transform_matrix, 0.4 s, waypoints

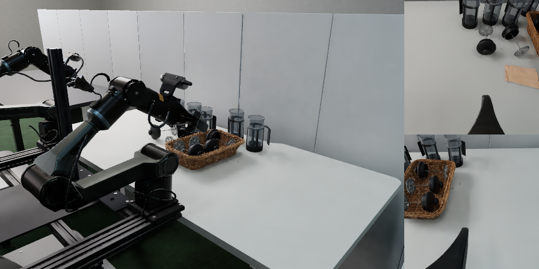R 107 -313 273, 85 1 -53, -1 -100 -2, 98. L 126 275 270, 78 -17 -61, -15 -99 7, 52. Camera -487 -923 558, 68 64 -35, 69 -72 1
right matrix: 0.530 -0.008 0.848 0.107 -0.023 -1.000 0.005 -0.313 0.848 -0.022 -0.530 0.273; gripper: 0.098
left matrix: 0.611 -0.154 0.777 0.126 -0.038 -0.985 -0.166 0.275 0.791 0.071 -0.608 0.270; gripper: 0.052

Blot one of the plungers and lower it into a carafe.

left matrix: 0.724 -0.451 0.522 0.195 -0.511 -0.859 -0.033 0.290 0.463 -0.243 -0.852 0.225; gripper: 0.042
